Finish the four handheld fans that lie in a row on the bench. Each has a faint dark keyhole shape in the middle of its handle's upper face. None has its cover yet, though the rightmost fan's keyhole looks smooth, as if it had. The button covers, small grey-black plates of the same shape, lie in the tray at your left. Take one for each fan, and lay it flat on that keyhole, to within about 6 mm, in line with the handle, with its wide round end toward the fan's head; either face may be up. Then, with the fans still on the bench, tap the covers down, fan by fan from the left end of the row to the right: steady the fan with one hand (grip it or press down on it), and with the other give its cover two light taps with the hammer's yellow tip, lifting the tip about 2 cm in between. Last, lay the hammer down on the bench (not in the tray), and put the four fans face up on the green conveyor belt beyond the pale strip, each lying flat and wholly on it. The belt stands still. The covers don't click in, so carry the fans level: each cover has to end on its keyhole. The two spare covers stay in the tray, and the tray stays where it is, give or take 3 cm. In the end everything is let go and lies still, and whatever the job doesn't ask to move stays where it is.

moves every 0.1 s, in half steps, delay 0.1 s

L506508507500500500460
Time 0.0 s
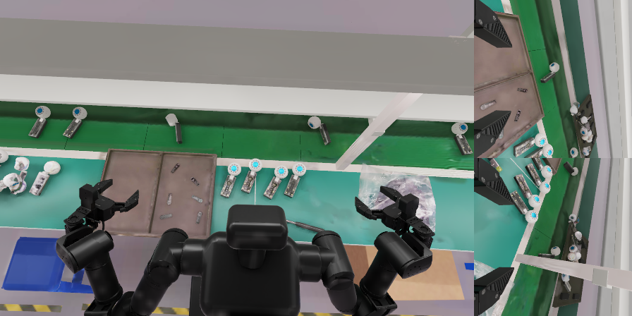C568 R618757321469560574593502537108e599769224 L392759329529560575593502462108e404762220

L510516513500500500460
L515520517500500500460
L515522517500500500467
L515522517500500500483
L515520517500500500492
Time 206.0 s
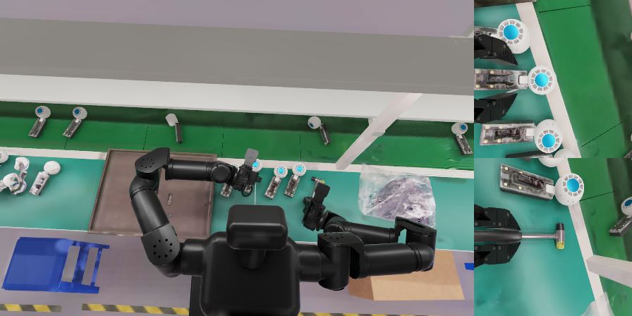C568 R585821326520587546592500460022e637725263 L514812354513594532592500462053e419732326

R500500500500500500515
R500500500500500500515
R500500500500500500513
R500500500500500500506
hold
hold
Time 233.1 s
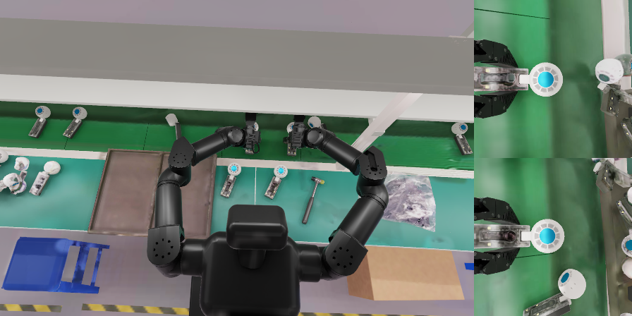C568 R568817400505594534599499488043e606720316 L515819404504594535599500488043e446733331

R499506502
R499506502
R499506502 Le503510497
R497506501 Le503510497
R497508501 L497504497
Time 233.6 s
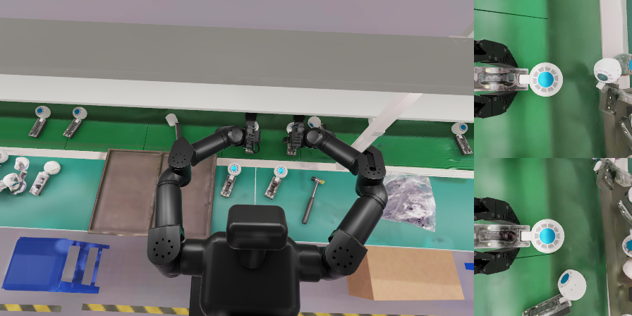C568 R568818401505594534599499488043e606720316 L516819404504594535599500488043e446733331

R499508502 L496504498
R500506500 L496502500
hold
hold
hold
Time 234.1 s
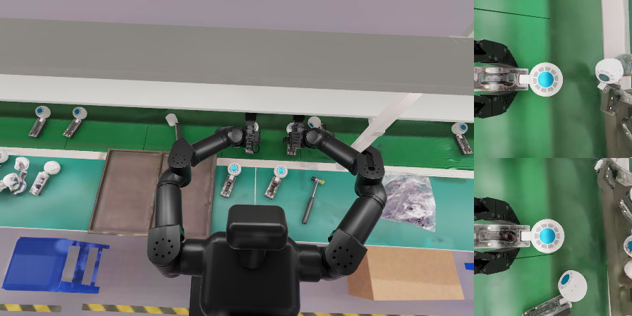C568 R568819401505594534599499488043e605721316 L515819404504594535599500489043e446734331

hold
R498504499500498500490 L500502500499498502490
R496504500 L500504500
R496506498 L504504500
R498506499499498502490 L503506499
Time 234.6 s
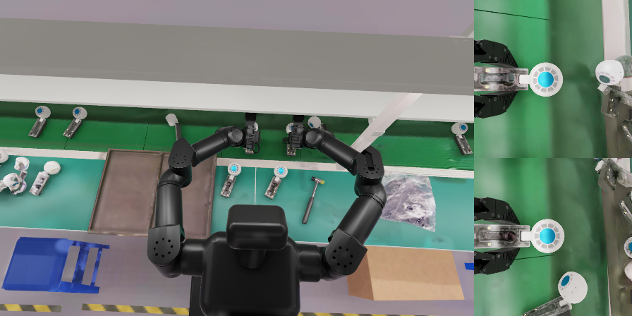C568 R567820401504594534599499489043e605721316 L515820404503594534599501489043e447734331

R500506500 L503506499
R502504501 L503506499
R500504500 L503506499
R500504500 L503506499
R500506500 L503506499
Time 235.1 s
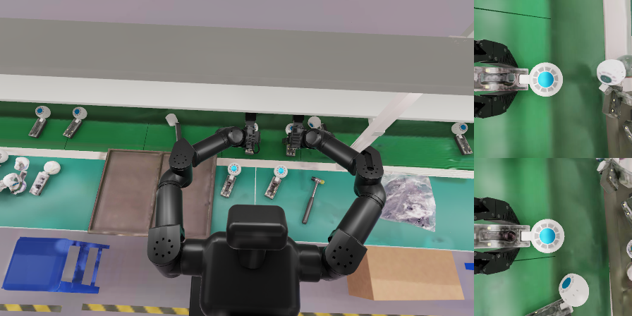C568 R567821401503594534599500490043e605721317 L515821404503594534599501489043e447734331

R499506502 L502504501
R499504502 L500504500
R501504503 L500504500
R502506501 L503506499
L502506501
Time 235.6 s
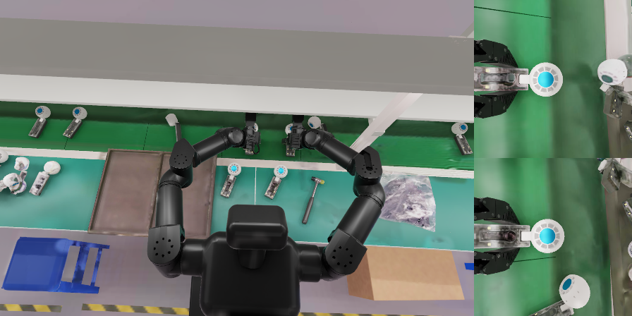C568 R567822401503594534599500490043e604722317 L515822404503594534599501489043e447735331

L503506499
R499504502 L501506498
L501504498
R500504500 L503504499
R500504500 L502506501
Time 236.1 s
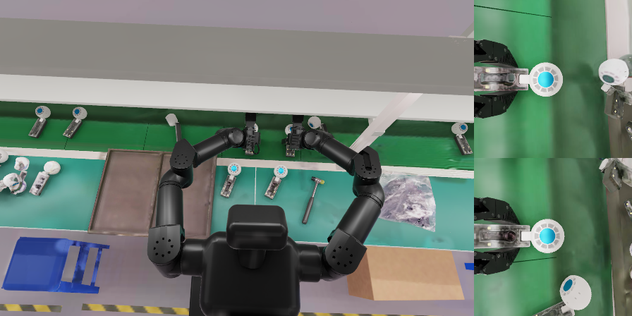C568 R567823401503594534599500490043e604722317 L515822404503594534599501489043e448735331

R500500500 L500500500
L500500500
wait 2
R500502500
L500502500
R500502500500500500514 L500502500500500500514
hold
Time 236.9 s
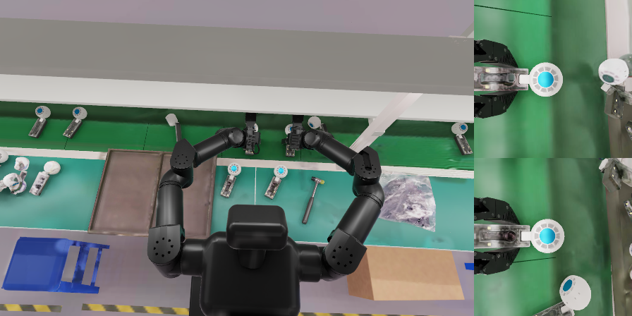C568 R567823401503594534599500490044e604722317 L515822404503594534599500489044e448735331

hold
R500502500500500500495 L502500501500500500495
R500500500500500500492 L500500500500500500491
R500500500500500500493 L500500500500500500493
hold
